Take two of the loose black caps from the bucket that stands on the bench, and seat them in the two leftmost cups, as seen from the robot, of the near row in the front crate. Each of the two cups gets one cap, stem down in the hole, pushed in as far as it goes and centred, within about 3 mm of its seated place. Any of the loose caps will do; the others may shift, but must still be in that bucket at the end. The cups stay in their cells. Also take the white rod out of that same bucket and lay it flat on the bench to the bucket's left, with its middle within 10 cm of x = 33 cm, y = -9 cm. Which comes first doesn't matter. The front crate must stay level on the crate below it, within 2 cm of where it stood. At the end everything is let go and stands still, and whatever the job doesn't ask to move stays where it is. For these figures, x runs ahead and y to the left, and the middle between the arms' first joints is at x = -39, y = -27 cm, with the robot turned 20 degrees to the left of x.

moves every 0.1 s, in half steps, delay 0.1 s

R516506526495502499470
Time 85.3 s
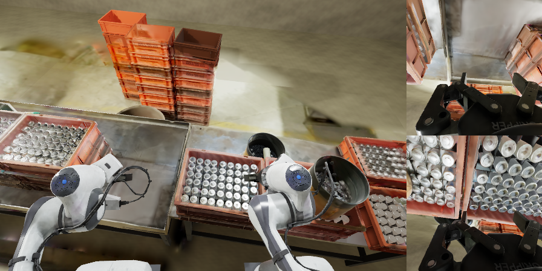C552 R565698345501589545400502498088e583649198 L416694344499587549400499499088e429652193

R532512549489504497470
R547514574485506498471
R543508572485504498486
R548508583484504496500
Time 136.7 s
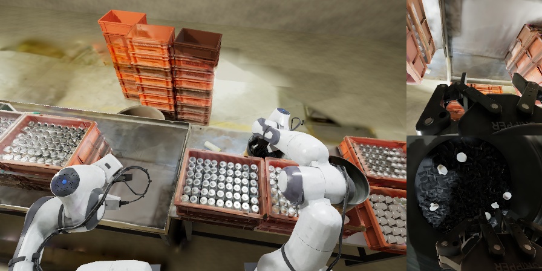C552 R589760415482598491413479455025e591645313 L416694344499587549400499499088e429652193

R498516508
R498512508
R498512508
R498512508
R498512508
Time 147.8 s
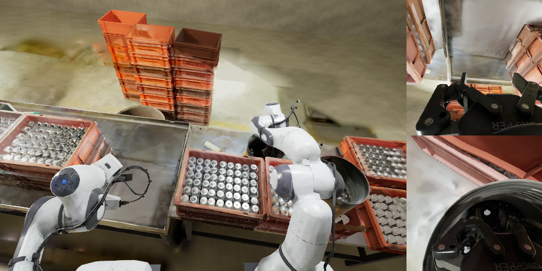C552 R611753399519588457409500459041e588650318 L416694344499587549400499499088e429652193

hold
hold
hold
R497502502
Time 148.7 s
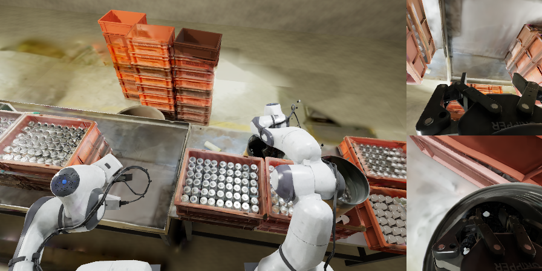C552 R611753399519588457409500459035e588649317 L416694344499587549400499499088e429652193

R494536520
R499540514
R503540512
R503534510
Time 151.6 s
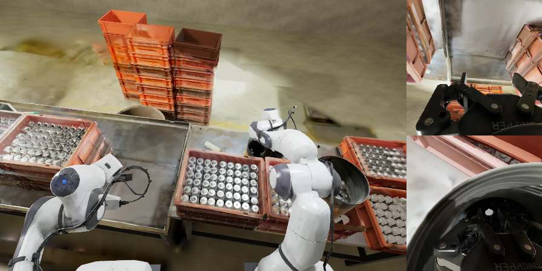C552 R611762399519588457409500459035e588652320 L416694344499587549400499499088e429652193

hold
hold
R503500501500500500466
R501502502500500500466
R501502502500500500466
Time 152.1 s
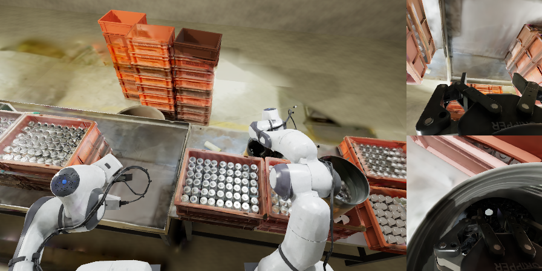C552 R611762399519588457409500460019e588652320 L416694344499587549400499499088e429652193

R499502503500500500482
R499502503500500500487
R499502503500500500487
R500456500500500500487
R500408500
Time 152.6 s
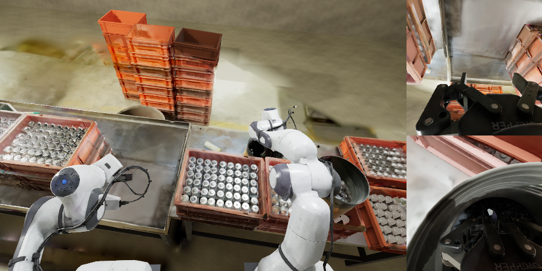C552 R611761399519588456409500460014e588652319 L416694344499587549400499499088e429652193

R495366499503498501490
R490338495504494502490
R475328482508488505490
R462332472510482505490
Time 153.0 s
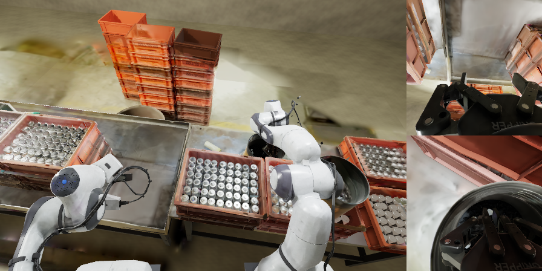C552 R610742400520588457409500459014e587648315 L416694344499587549400499499088e429652193

R447344459511476507490
R436354452512470509490
R421378438513464513490
R409398427512458516490
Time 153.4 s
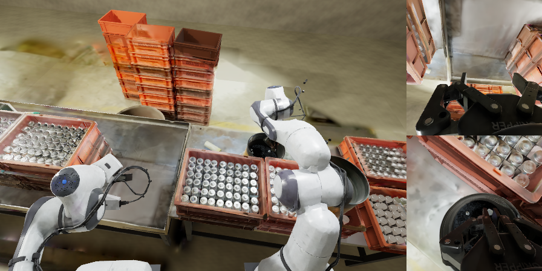C552 R602719398521591465414500448014e584639305 L416694344499587549400499499088e429652193

R405436420511456519490
R405468420511458522490
R418494430510464520490
R417508433509466523490
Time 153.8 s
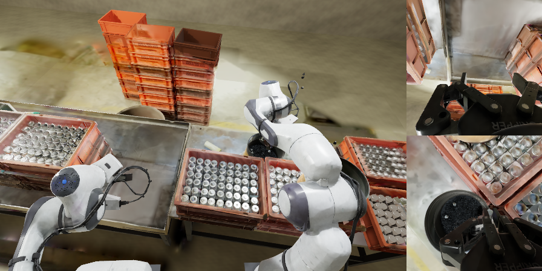C552 R589709391522594473427497432014e582631292 L416694344499587549400499499088e429652193

R414512435511466526490
R420510441510470524490
R415504437510468524490
R411502434511466526490
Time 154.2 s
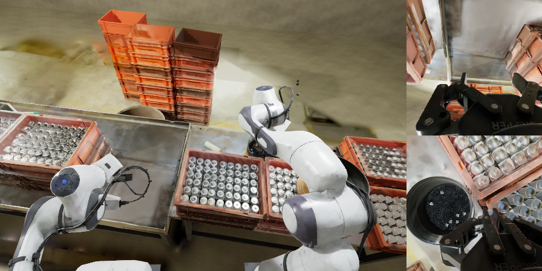C552 R579711385518596478439493421014e581627283 L416694344499587549400499499088e429652193

R417500440510468524490
R415502437513468525490
R411502434511468526490
R421502438512470523490
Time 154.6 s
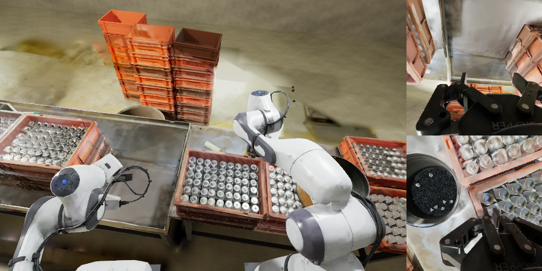C552 R567710379511598482454490412014e580625275 L416694344499587549400499499088e429652193

R418502437512470523490
R415502437513468525490
R423502442512470523490
R421502438512468523490
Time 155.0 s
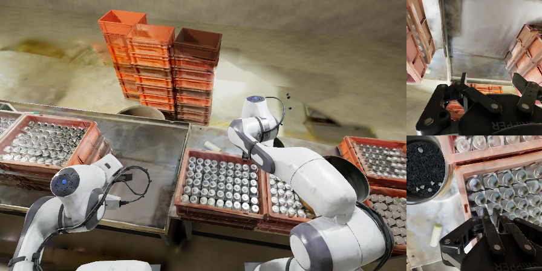C552 R555710373505599487470489405014e579624268 L416694344499587549400499499088e429652193

R415502437511468526490
R423502442510472524490
R422500440512470523490
R419500439512468523490
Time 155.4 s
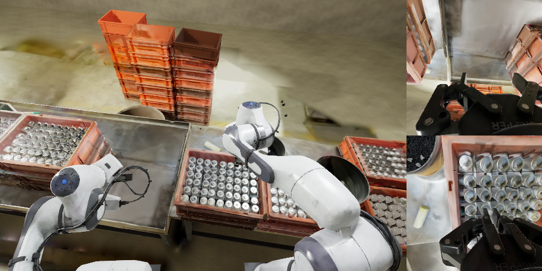C552 R544711367498599489487489401014e580623262 L416694344499587549400499499088e429652193

R425500442512472523490
R423500442512470523490
R421500438513470525490
R429502445512472523490
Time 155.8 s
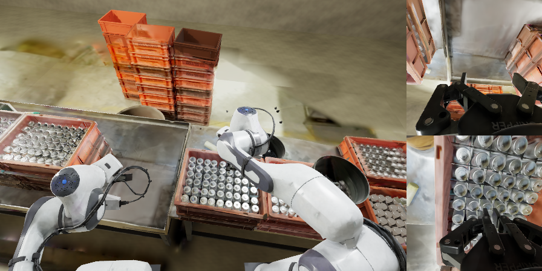C552 R532710361491599491504491400014e580623257 L416694344499587549400499499088e429652193

R427502441511474522490
R423504439511474522490
R419504439509474523490
R415508437508476521490
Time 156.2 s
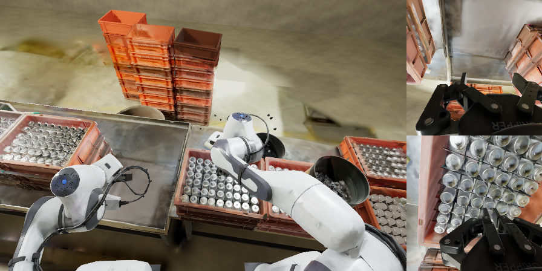C552 R521711355484598491520495402014e581623254 L416694344499587549400499499088e429652193

R416512439507480519490
R416514439506482517490
R441512452507488515490
R441512452506492513490
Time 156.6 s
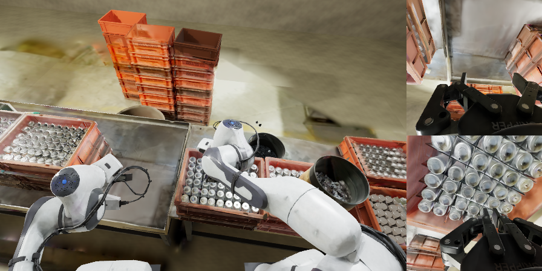C552 R508712348479597490531497405014e580623253 L416694344499587549400499499088e429652193

R436514452503492512490
R430516449501492513490
R439516457503494512490
R443518464502496511490
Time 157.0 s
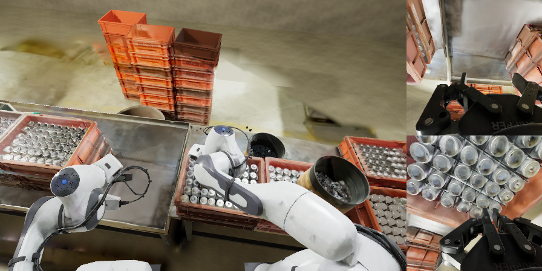C552 R499714341477597489536498407014e580623252 L416694344499587549400499499088e429652193

R452518471502496511490
R454518474499498510490
R459518478499498510490
R464518482499500510490
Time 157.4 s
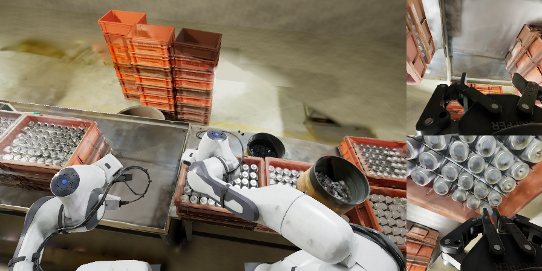C552 R493715337476596488540499408014e579623253 L416694344499587549400499499088e429652193

R467516485499500510490
R469514488500500507490
R472512489500500507490
R472510489500502507490
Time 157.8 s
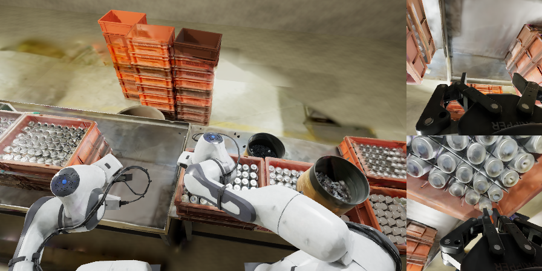C552 R490716335476596487541499409014e579623253 L416694344499587549400499499088e429652193

R470510490501502509490
R474508492501502509490
R480506494500504507490
R484506496500504507490
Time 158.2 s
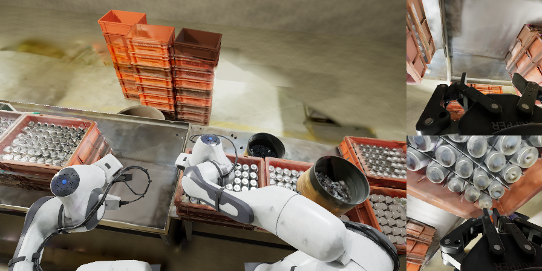C552 R488717334475596487543499409014e578623254 L416694344499587549400499499088e429652193

R486506497500504507490
R487506498500504507490
R487506498500504507490
R492506498499504505490
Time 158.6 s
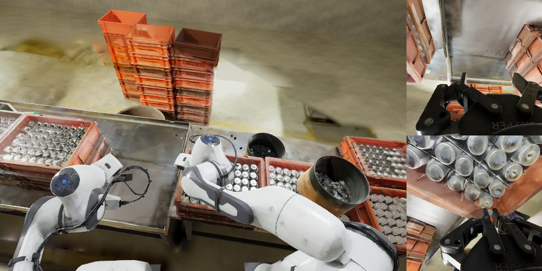C552 R486716334473596487542500409014e578623254 L416694344499587549400499499088e429652193

R497506499
R502504499
R505502501
R505500501
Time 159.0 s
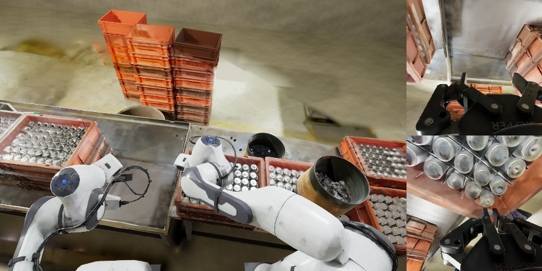C552 R485717334472595487540499409014e578623254 L416694344499587549400499499088e429652193

R504498500
hold
hold
hold
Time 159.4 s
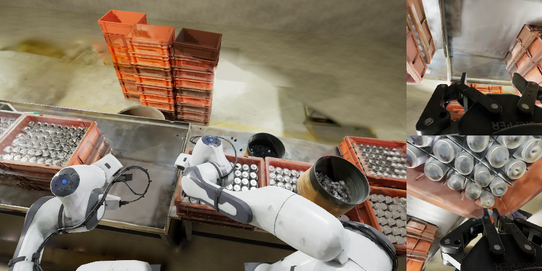C552 R486717334472595487541500409014e578623254 L416694344499587549400499499088e429652193

hold
hold
hold
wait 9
R501510497
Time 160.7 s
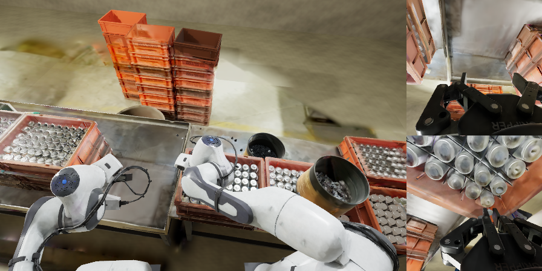C552 R486717334472595488541500409014e578623254 L416694344499587549400499499088e429652193

R498518497
R496518498
R493520500
R490520503
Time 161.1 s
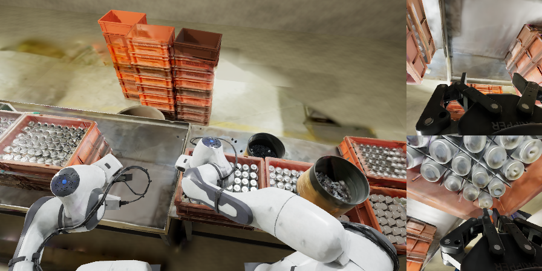C552 R486719333472595487541499409014e578623253 L416694344499587549400499499088e429652193

R489520504
R489520504
R490520506
R488520507
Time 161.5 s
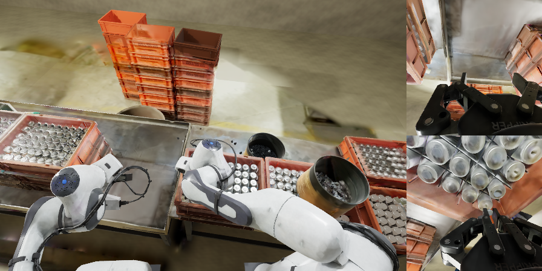C552 R487721333472595487540499409014e578623253 L416694344499587549400499499088e429652193

R488518507
R488516507
R486512508
R486510508
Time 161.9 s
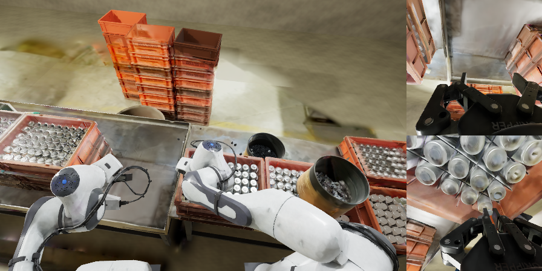C552 R487722333472595487540500408014e578623253 L416694344499587549400499499088e429652193

R486510508
R486510508
R485510507
R487510506
R489508504
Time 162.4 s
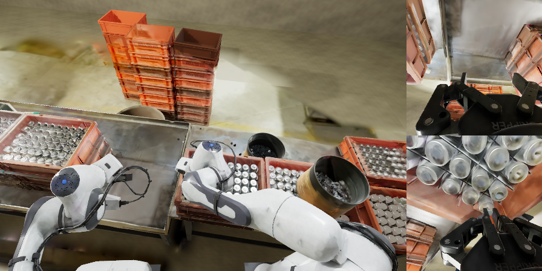C552 R486723333472595488540500408014e577623254 L416694344499587549400499499088e429652193

R492502502
R492496502
R494492501
R497492502
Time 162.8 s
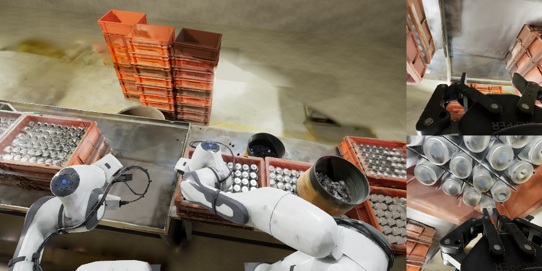C552 R485724334472595488541500409014e577623255 L416694344499587549400499499088e429652193

R500496500
hold
R503500498
R503500498
R503500498
R503500498
R503500498
hold
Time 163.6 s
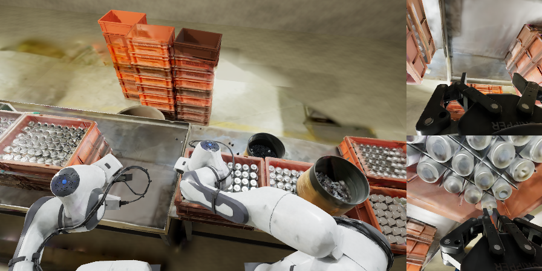C552 R485723334472595487541500409014e577623256 L416694344499587549400499499088e429652193

R502502499
R502504499
R502506499
R502508499
R502510499
R502510499
R503510501
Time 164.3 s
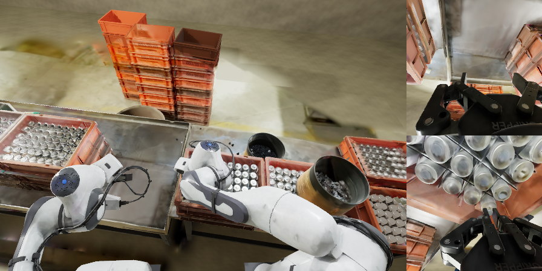C552 R485724333472595487541499409014e577623256 L416694344499587549400499499088e429652193

R503510501
R503508501
R503508501
R503506501
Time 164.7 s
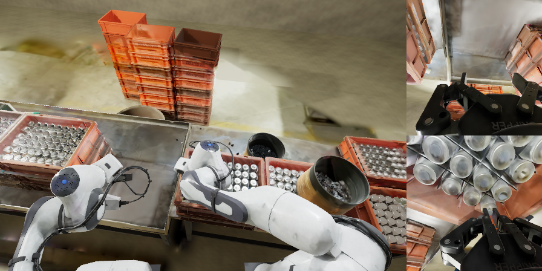C552 R485724333472595486541499409014e576623256 L416694344499587549400499499088e429652193

R503506501
R503506501
R501506502
hold
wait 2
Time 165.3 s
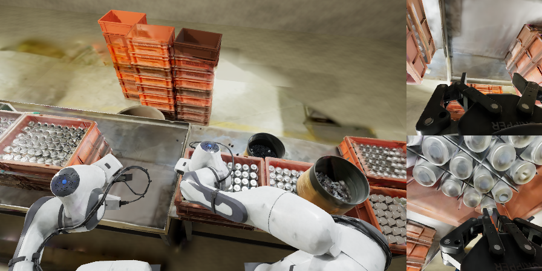C552 R485725334472595487540499409014e576623256 L416694344499587549400499499088e429652193

R502498499500498500516
R502494499500498500516
R507472500500498500516
R511452503500500500508
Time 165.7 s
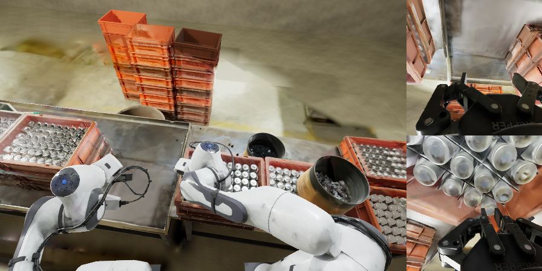C552 R485725334472595487541500409029e577623256 L416694344499587549400499499088e429652193

R520420506
R527392507
R535374507
R542368507
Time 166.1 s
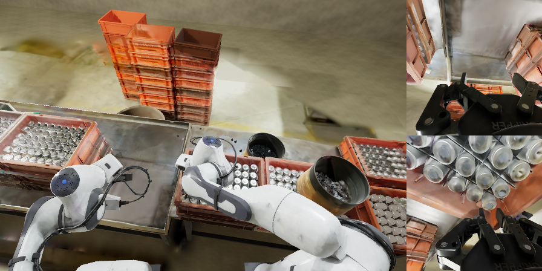C552 R486715335470594486541500409029e578623254 L416694344499587549400499499088e429652193

R538402505
R531440505503500493500
R525474503502500492500
R522490501501500490500
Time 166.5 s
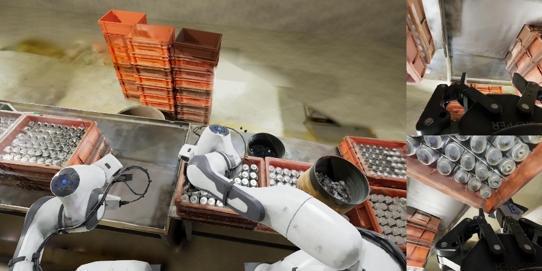C552 R488704336468594487541501409029e581623251 L416694344499587549400499499088e429652193

R522492501501500490500
R521492504501500490500
R519492505502500492500
R512490504501502495500
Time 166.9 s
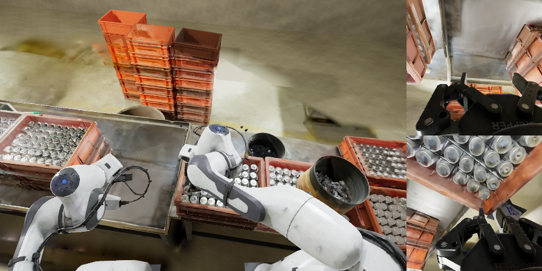C552 R490704336471595486542500409029e581623250 L416694344499587549400499499088e429652193

R505492501
R501496497
hold
hold
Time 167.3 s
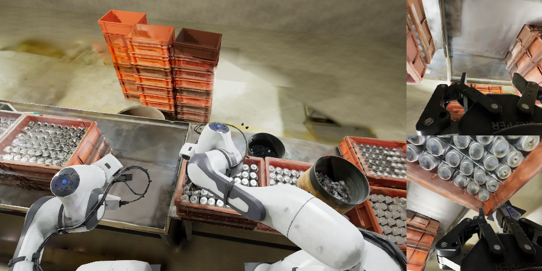C552 R491703336472595487541499409029e581623250 L416694344499587549400499499088e429652193

hold
hold
hold
hold
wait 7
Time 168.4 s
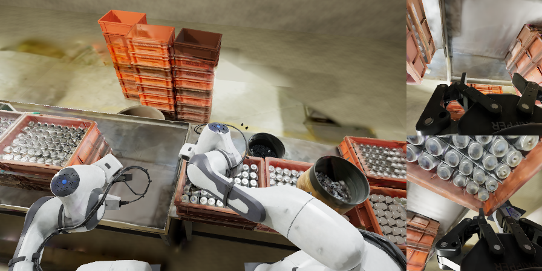C552 R491703336472595487541499409029e581623250 L416694344499587549400499499088e429652193

hold
hold
hold
hold
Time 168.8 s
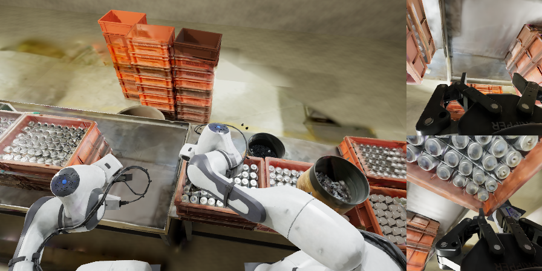C552 R491703336472595487541499409029e581623250 L416694344499587549400499499088e429652193

hold
hold
hold
hold
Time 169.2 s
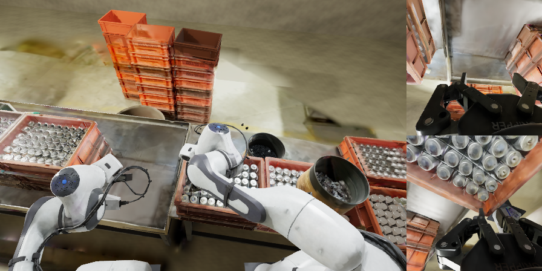C552 R491703336472595487541499409029e581623250 L416694344499587549400499499088e429652193

done
